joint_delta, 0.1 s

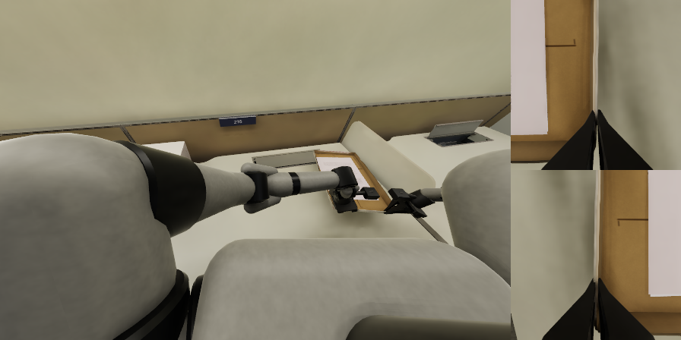R joints -27 79 -49 -61 15 -43 -63, 345 -482 97, 1 45 -89, 100 -6 -2, 3. L joints -35 -22 -77 -66 15 56 -25, 356 -308 98, -4 -45 -89, -100 7 1, 3. Torso joints 650. Base. Camera 63 62 642, 69 0 -72, 0 -100 0

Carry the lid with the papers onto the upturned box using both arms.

R452557430390519563542497 L457568509400529524501497
